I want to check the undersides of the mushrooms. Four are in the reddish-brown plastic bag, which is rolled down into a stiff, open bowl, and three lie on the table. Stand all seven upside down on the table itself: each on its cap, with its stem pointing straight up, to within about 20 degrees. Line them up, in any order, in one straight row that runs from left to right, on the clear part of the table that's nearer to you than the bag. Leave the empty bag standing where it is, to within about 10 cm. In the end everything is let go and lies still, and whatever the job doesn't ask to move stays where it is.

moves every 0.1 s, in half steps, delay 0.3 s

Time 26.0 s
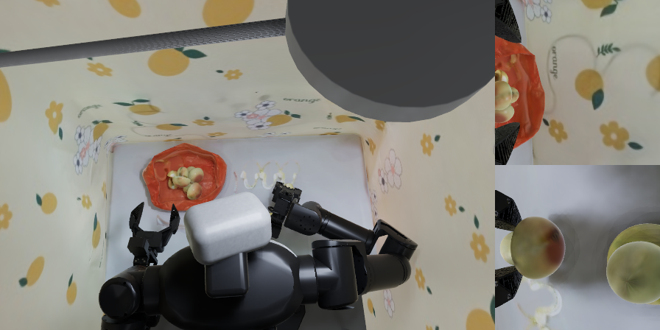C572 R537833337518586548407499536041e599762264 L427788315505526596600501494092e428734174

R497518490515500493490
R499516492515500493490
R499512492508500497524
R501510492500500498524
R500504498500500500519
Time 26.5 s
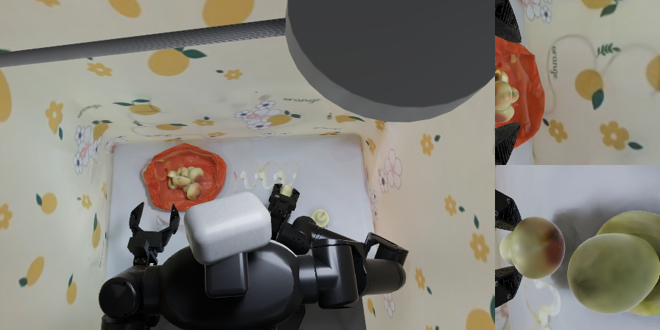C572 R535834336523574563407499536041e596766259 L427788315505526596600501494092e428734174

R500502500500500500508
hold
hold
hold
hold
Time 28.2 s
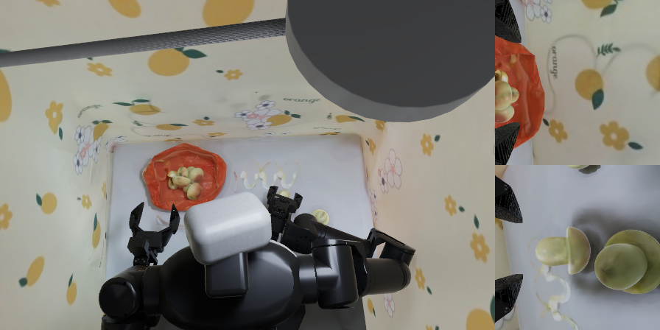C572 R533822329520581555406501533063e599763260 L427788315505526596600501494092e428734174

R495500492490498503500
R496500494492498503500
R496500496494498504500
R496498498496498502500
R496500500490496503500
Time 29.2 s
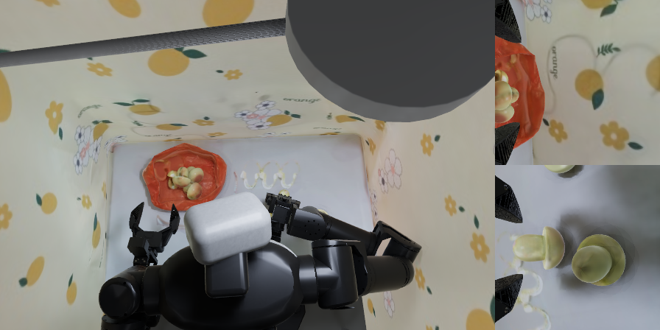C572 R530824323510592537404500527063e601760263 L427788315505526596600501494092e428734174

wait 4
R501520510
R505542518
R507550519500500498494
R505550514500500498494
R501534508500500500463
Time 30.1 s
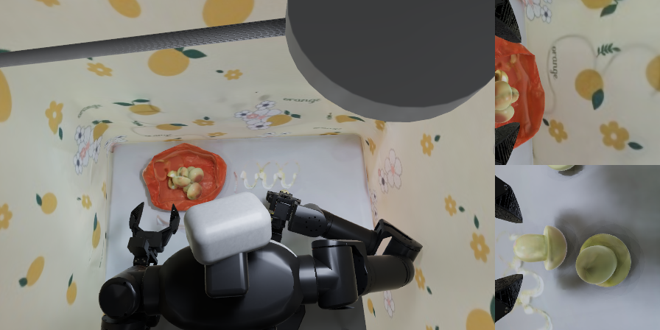C572 R531827325510592537404499528063e601760264 L427788315505526596600501494092e428734174

R502518504498500500465
R498506500500498500474
R498502498500500500484
R499490492500500500484
R499478486498500500484
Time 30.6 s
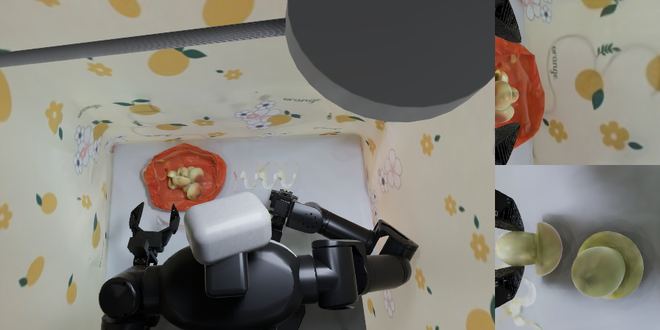C572 R532835329511592537404500527041e600761265 L427788315505526596600501494092e428734174

R499456482
R502438480
R499460488
R496488496
hold
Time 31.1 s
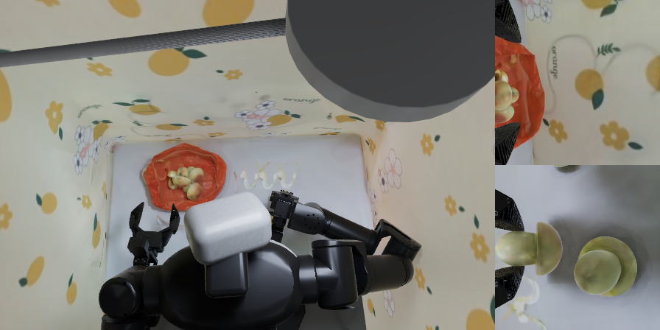C572 R532829326511592537404501527041e601760264 L427788315505526596600501494092e428734174

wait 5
R503496492516500497490
R509494487531500492490
R511504457531496490490
R518506449533496490490
R525514438531498490490
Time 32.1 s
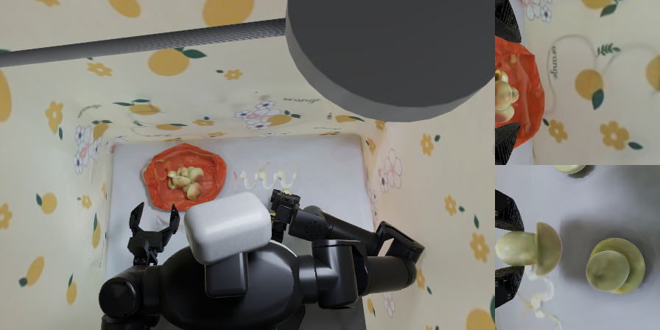C572 R533824326513588546404499528041e603759261 L427788315505526596600501494092e428734174

R527520436529498490490
R518522453513498493490
R515524459511498493490
R518514473523500492490
R515528459517498491490e486506453
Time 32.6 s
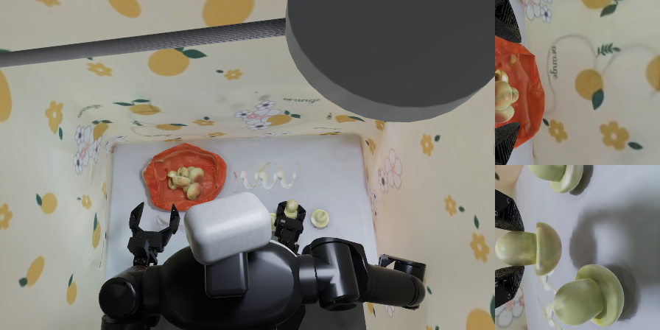C572 R539824316519569570404499527041e605757246 L427788315505526596600501494092e428734174

R508518475508498497490
R509516485508500497490
R506512494514500495490
R507518486512500495490
R505516486508498497490
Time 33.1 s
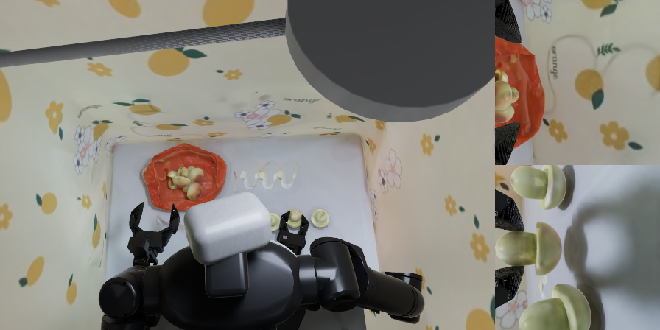C572 R542828310522557579404499527041e603757237 L427788315505526596600501494092e428734174

R503514490506498496490
R500512494508500497490
R500514496508500497490
R500516494506498496490
R500510496
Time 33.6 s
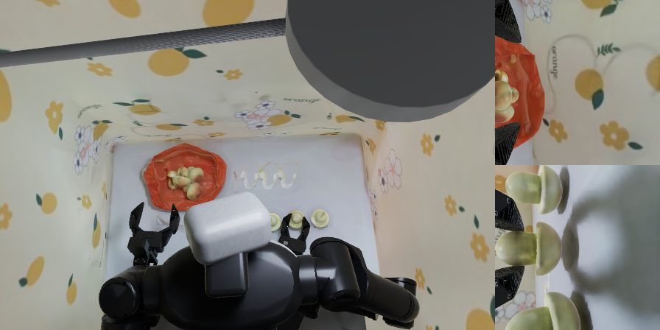C572 R543830308523547585404500527041e599759234 L427788315505526596600501494092e428734174

R500506498502500498524
R498502500502500500524
R500502500500500500520
R500502500500498500508
hold
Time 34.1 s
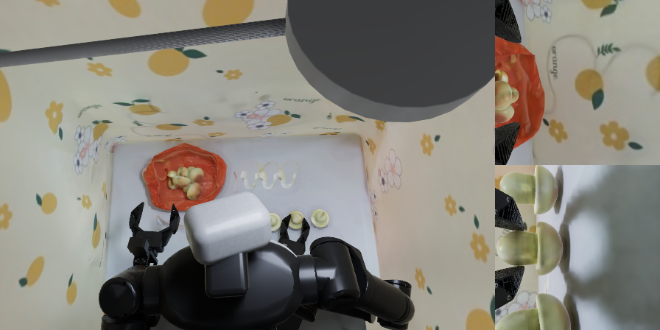C572 R543832308524543587404500527050e597761233 L427788315505526596600501494092e428734174

hold
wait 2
R498474494
R497448488
R493446487499500510500
R493456491498498520500
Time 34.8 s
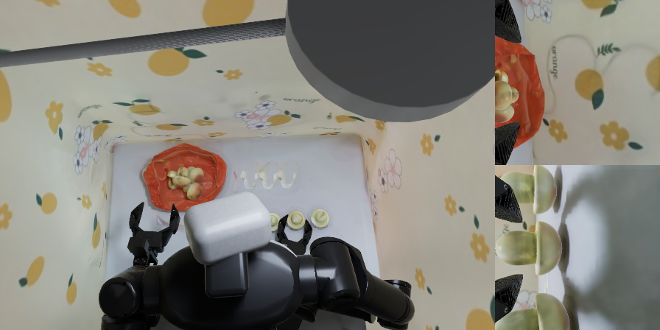C572 R543831307524543587403500526064e597761233 L427788315505526596600501494092e428734174

R490468497500498530528
R486478501499498536528
R480482504497496536521
R475482508497496536509
R469482512497498538500
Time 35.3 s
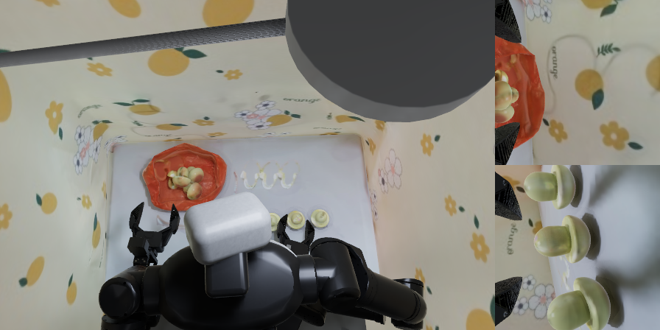C572 R541820306515546587405483525076e603755234 L427788315505526596600501494092e428734174

R465484513495498538500
R461482515493498538500
R457482517493500538500
R452482520493500538500e500502504
R448484522491500535500
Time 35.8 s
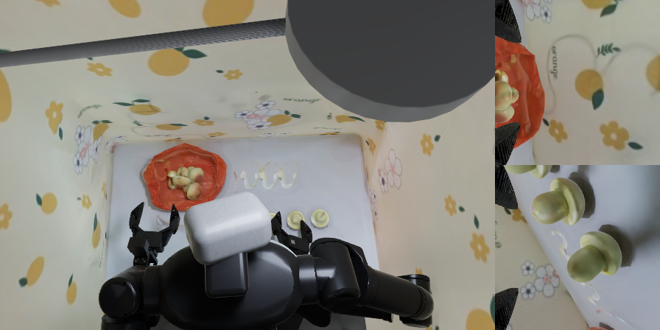C572 R534817309496552586415453524092e607751236 L427788315505526596600501494092e428734174

R446484524489500535500
R442482528489500537500
R438484527489500537500
R436484527487500537500
R434486527485500535500
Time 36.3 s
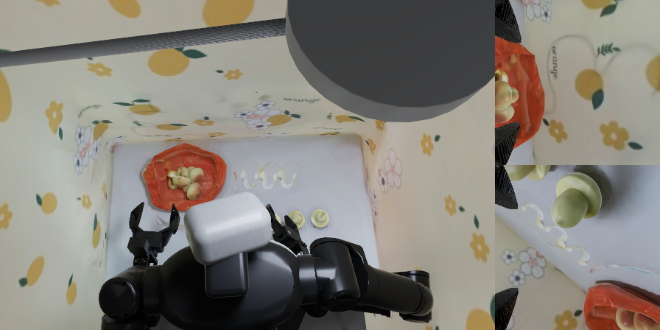C572 R521814314478555580435430530092e607752239 L427788315505526596600501494092e428734174

R433486531485500533500
R433486533485500533500
R433484535487500533500
R433486535486500531500
R435488535484500531500
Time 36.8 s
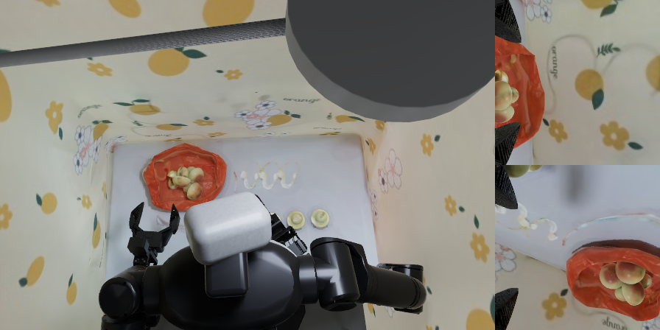C572 R504813319460557572459419541092e604757244 L427788315505526596600501494092e428734174

R435488535484500531500
R437492535482502529500
R437494535480502529500e461534513
R437494535480500529500
R441498538478500526500
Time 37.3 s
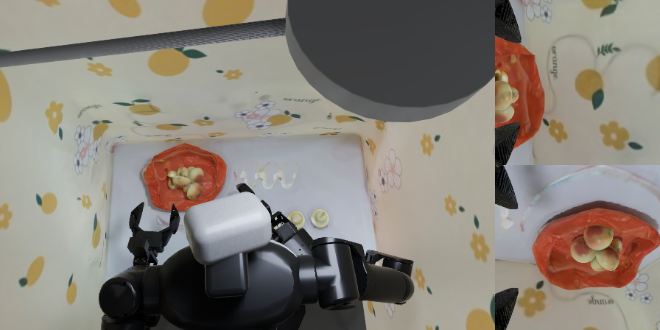C572 R487812326444555562483419556092e598764250 L427788315505526596600501494092e428734174

R441500538478500526500
R441502536476500526500
R443506534474500524500
R445506532474500524500
R447508532472500524500
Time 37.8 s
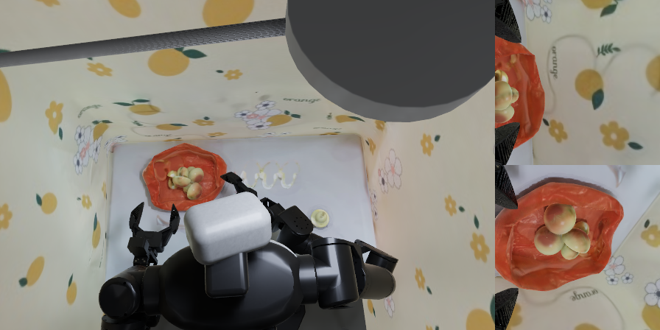C572 R470813332429551549502432573092e588772254 L427788315505526596600501494092e428734174

R452512530470500522500
R454510529472498520500
R456514525470498520500
R460516523470498520500
R479508516483498511500
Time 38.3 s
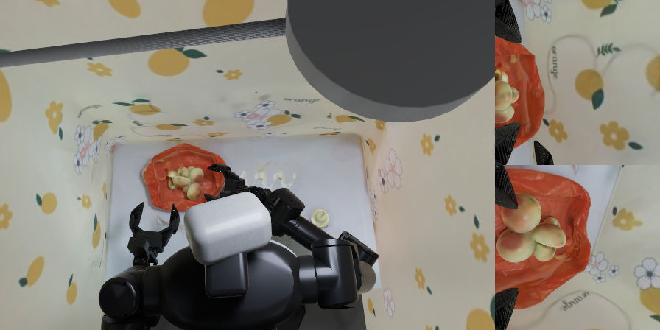C572 R455816338418546535513456589092e576777261 L427788315505526596600501494092e428734174

R483510515483498509500
R477510512477498514500
R483510513481500511500
R489512511483498509500
R487510507483496509500
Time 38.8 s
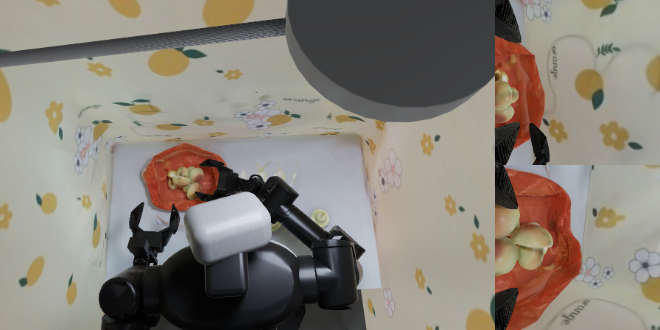C572 R447820340411540522515479597092e567780266 L427788315505526596600501494092e428734174

R491510509483498507500
R491504507487498507500
R493502508494500504500e502494522
R496504506492500503500e506492525
R496508502490496503500
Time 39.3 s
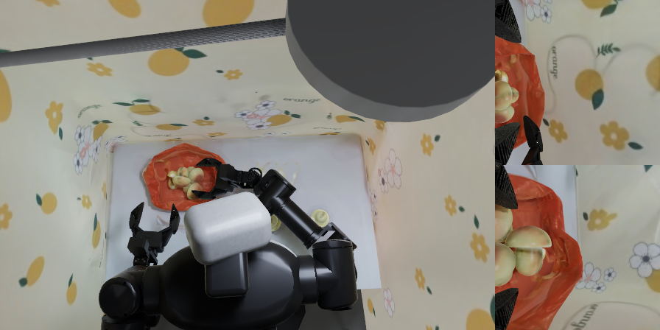C572 R444823341408537514513496599092e561780270 L427788315505526596600501494092e428734174

R496510502488496505500
R494504502492498505500
R498500504
R500496504e505496508
R500494504e505496508
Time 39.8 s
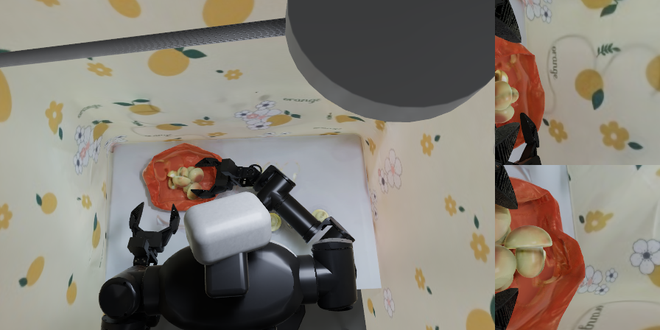C572 R443825342406534509512505599092e560779274 L427788315505526596600501494092e428734174

R500500502
hold
hold
hold
hold
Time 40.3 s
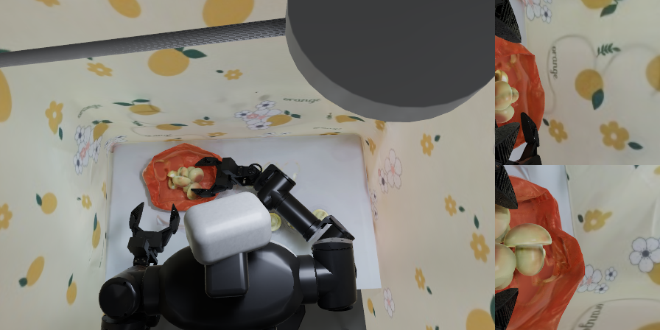C572 R442825343406534509512506599092e560779275 L427788315505526596600501494092e428734174

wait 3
R475508506495504490500
R451518512489506481500
R435504507495500492500
R443510506
R470520504500500498471e482492525
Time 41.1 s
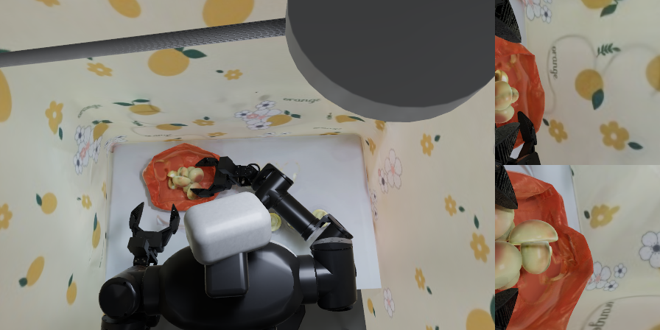C572 R440828344409540510515509599092e558779277 L427788315505526596600501494092e428734174

R482508501500500498471e498490524
R496502502500500498475
R498502498500500500486
R501484492500500500486
R501468486500500500486e527494508
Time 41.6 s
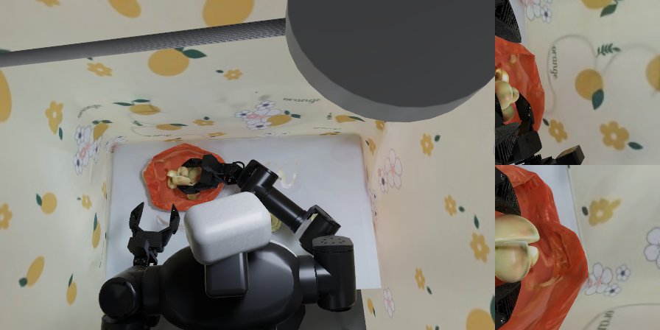C572 R430829345410542510515510598078e551777282 L427788315505526596600501494092e428734174

R500436478e537492509
R500422472
R495442482
R496476494
hold
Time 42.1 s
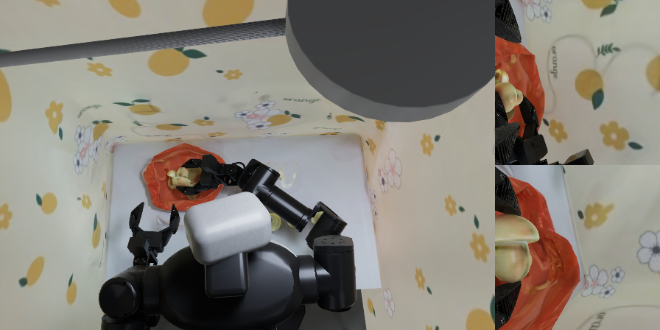C572 R431822342410543510516510598078e556777283 L427788315505526596600501494092e428734174

hold
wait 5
R506496498486508495490
R514492499473514490490
R522480498471516492490
R534482501471518492490
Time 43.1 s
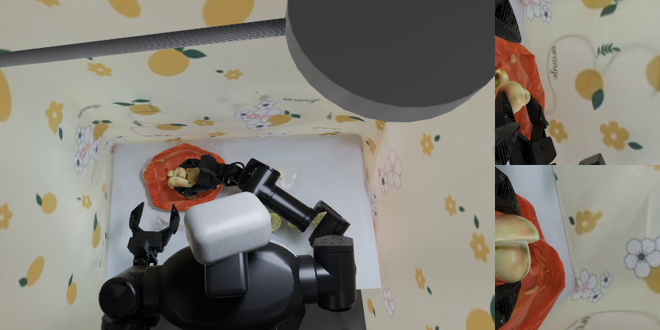C572 R431818340410543510516512598078e557777283 L427788315505526596600501494092e428734174

R550492498471520492490
R558494496473520492490e515502489
R564500497475518492490e519502487
R568504499477518490490
R568506497479518492490
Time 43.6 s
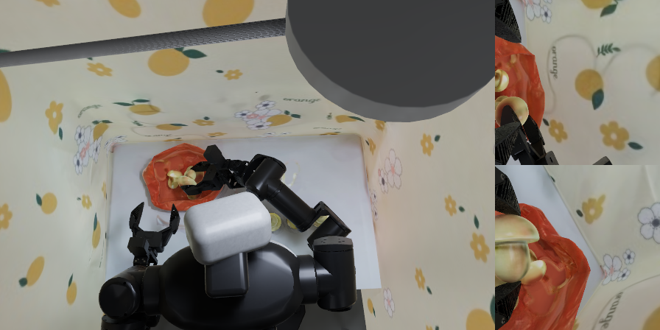C572 R441816338417555510534536587078e557778280 L427788315505526596600501494092e428734174

R564504497480518495490
R568508497481518493490
R564508497482518495490e521500486
R564508497484518495490e527498486
R572516497483516493490
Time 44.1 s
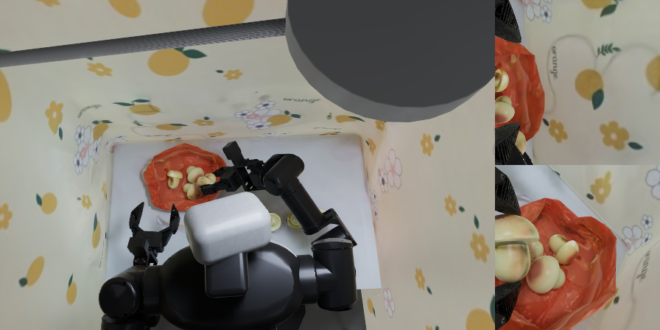C572 R459819336424564510550549571078e560779275 L427788315505526596600501494092e428734174

R569514495483516493490
R566512499484518495490
R564512497484518495490e519500483
R569514495484518493490e539492489
R573522495484518493490
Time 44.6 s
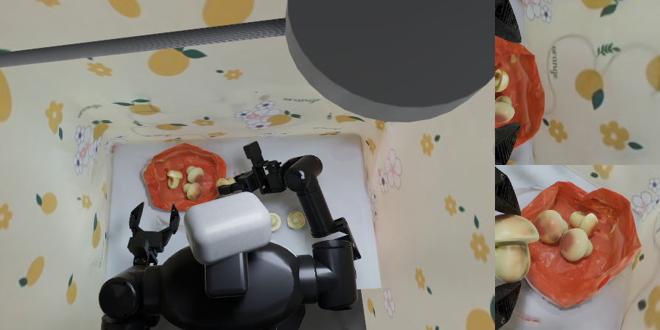C572 R476822334430570510563555555078e563780270 L427788315505526596600501494092e428734174

R571522495484518493490
R569522493483518493490e535492485
R571522493483520493490e545488485
R571524493484520493490
R569526491484520493490
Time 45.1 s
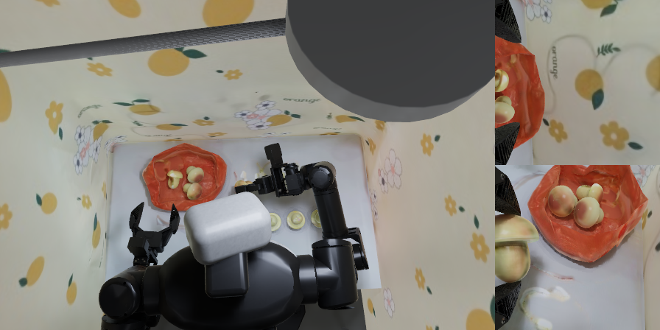C572 R493825333435576510573557536078e569779266 L427788315505526596600501494092e428734174

R567526493483522493490
R567526491483522491490e567470483
R567528491483524491490e572464481
R565530483483520489490
R535520487488512493490
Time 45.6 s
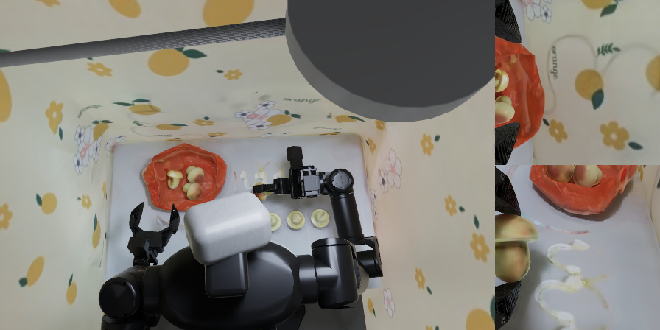C572 R511830332442581511582556513078e578776261 L427788315505526596600501494092e428734174

R531518492490516495490
R534518497488520495490e517490481
R537520493488518493490e517490485
R523514494492510495490
R512514495492512495490
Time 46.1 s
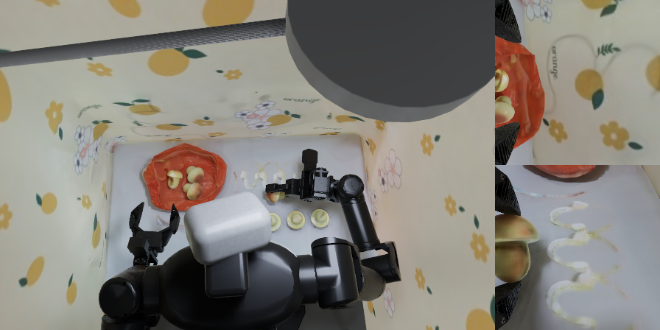C572 R523835330450586510586551492078e588772257 L427788315505526596600501494092e428734174

R516514501492516493490
R510512497494512498490
R508510497494510498490
R508508499496510498490
R504508498496510498490
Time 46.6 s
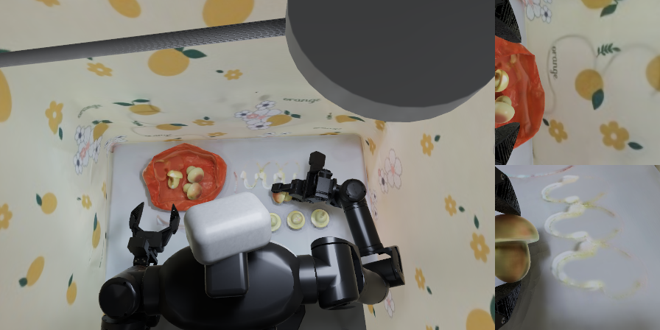C572 R529839329456589510586545478078e589771254 L427788315505526596600501494092e428734174

R504510500494512496490
R502510500492514495490
R498506498496510498490
R496504498498502500515
R498502500500500502515
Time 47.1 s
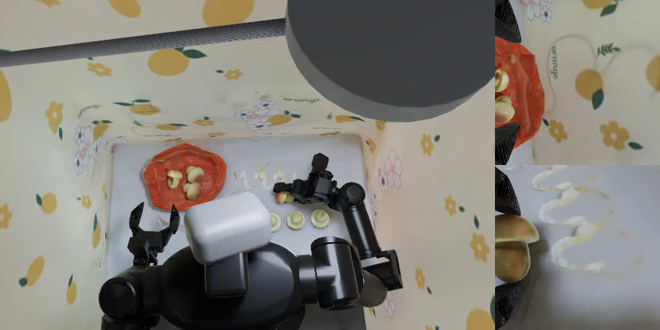C572 R531841329460591510585541467078e588772252 L427788315505526596600501494092e428734174

R500502500500500500512
R500502500500500500506
hold
hold
hold
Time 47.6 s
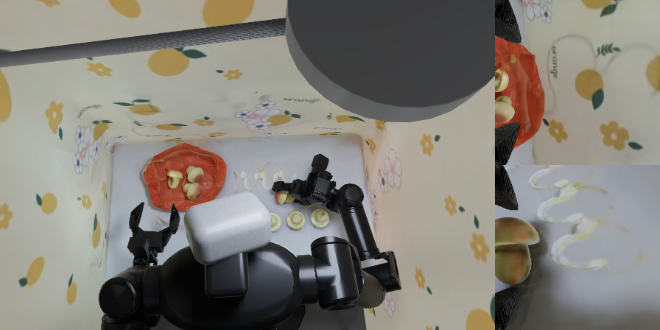C572 R531842329461591510585540465091e587772251 L427788315505526596600501494092e428734174

R510476497
R521452492
R529438494
R529438492
R518460495494512506500e537472487
R510484497487526511500e527478482
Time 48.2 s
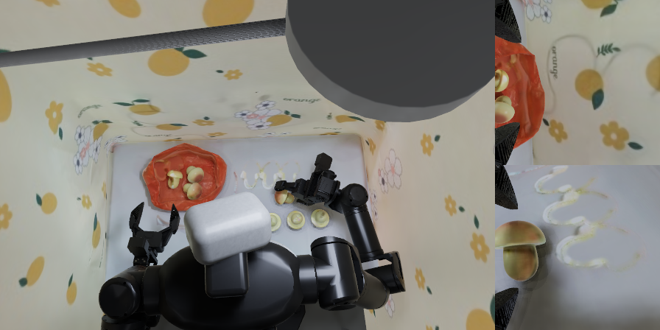C572 R533836328460591509584540465092e590770250 L427788315505526596600501494092e428734174

R507498492485528513461
R505500492483528513461
R506502498483532515467
R508506499481532515483e509490483
R512508495479530514500e517484487
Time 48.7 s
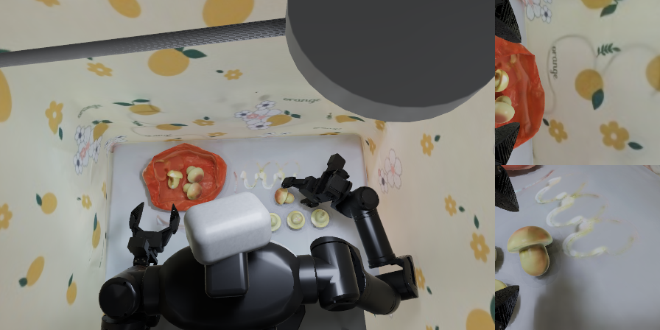C572 R536828327455589509573543447079e595766246 L427788315505526596600501494092e428734174

R515508493481528513500
R512508495479528514500
R512508497479528514500
R512508499479528512500e509490493
R510508497477528514500e513488493
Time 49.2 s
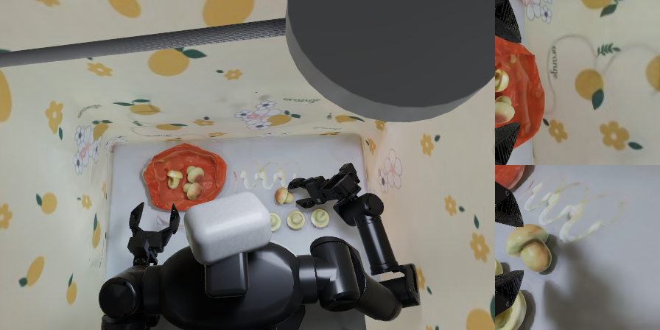C572 R539829327446584508549539423054e596765242 L427788315505526596600501494092e428734174

R512510495477526512500
R510512495475526514500
R508508497475526514500
R510506499475528512500
R506504500477526514500
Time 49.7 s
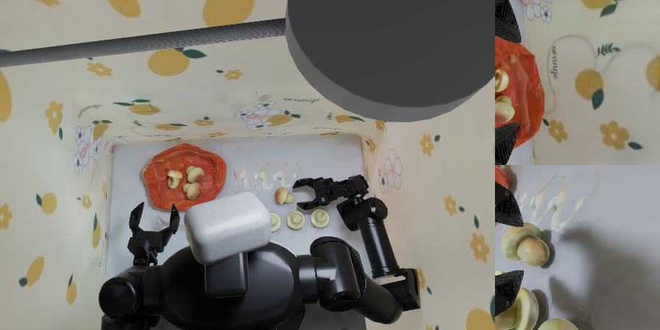C572 R541831326437577506523526406054e595765240 L427788315505526596600501494092e428734174

R504506498475524514500
R504506500473524514500
R500502504475524514500
R500502502473524512500
R498500502473522512500
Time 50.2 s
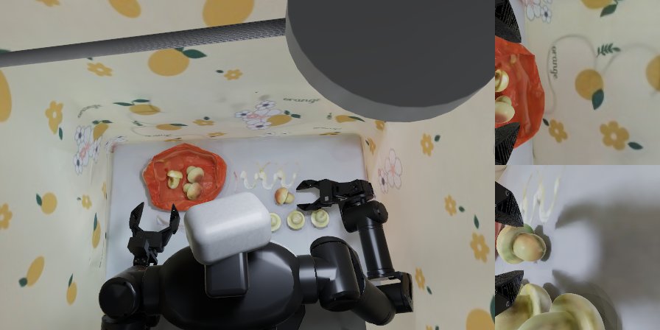C572 R543833326429570504498504400054e592767239 L427788315505526596600501494092e428734174

R498498504485512509500
R500498504e486510501
Re488506497
hold
hold
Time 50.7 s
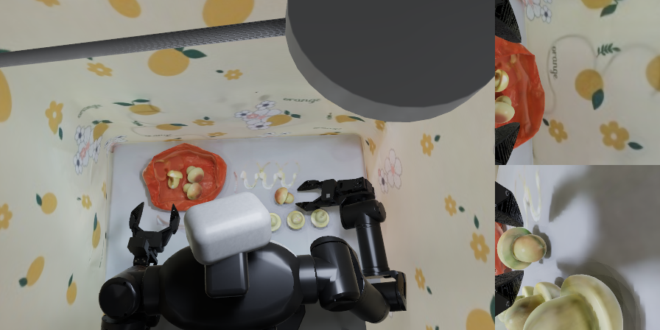C572 R543834326424564503482484403054e589770240 L427788315505526596600501494092e428734174

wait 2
R482514501
R462530501
R452536498
R456534499
R470524500500500500472e474514502
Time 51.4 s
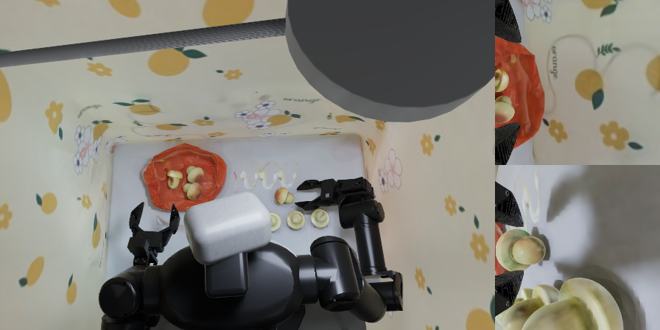C572 R541836326424564504482484403054e587771240 L427788315505526596600501494092e428734174

R480514498500500500472e478512500
R492504501500500500479
R500502500500500500485
R500488494500500500485
R501476490498500500485
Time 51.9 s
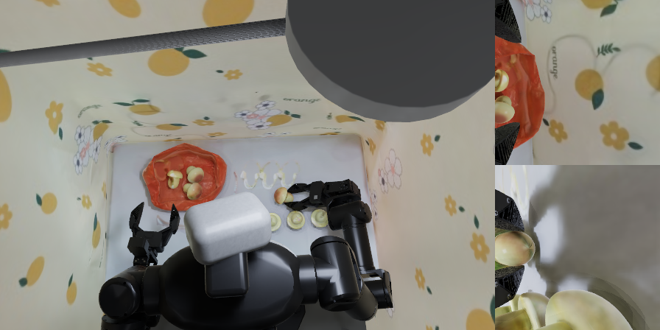C572 R533842326423564504482484403042e581774241 L427788315505526596600501494092e428734174

R499454484
R502440478
R501462486
R500488494
hold
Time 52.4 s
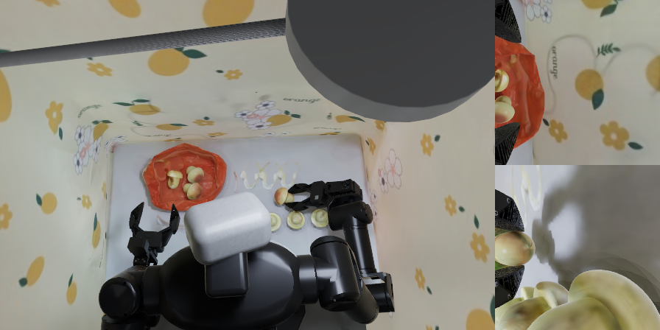C572 R533835324423564503482483403042e582773239 L427788315505526596600501494092e428734174

hold
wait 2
R500490498512488499490
R500478498524476500490
R500476498526474500490
R498480496524474500490
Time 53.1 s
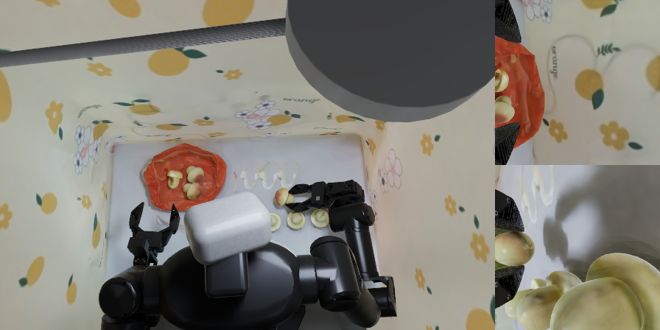C572 R533831323423564503484485402042e583772236 L427788315505526596600501494092e428734174

R496480494526474500490
R494480496526474500490e531482512
R492482495526474500490e535480515
R491484491524472500490
R489484491524472502490
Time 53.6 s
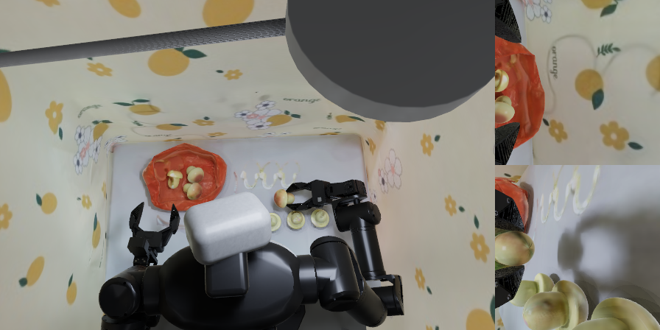C572 R532825322423564500508510401042e587770237 L427788315505526596600501494092e428734174

R488482493526472502490
R486484493526474502490e532480523
R484484493526474502490e536474525
R487488487526472502490
R483488489526472502490
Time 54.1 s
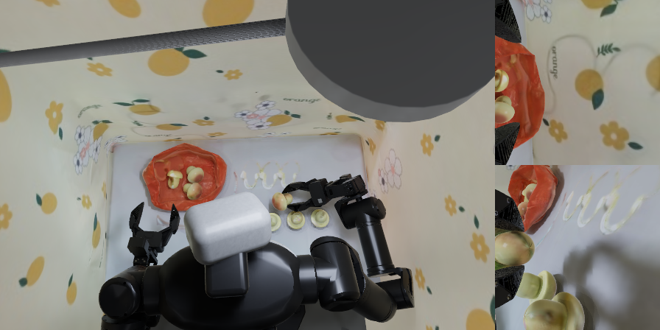C572 R530820321423563496532534411042e593767241 L427788315505526596600501494092e428734174

R483488491526474502490
R483486493528474504490e520484530
R483490491526474504490e522482534
R483492489526472502490
R479492488526472504490
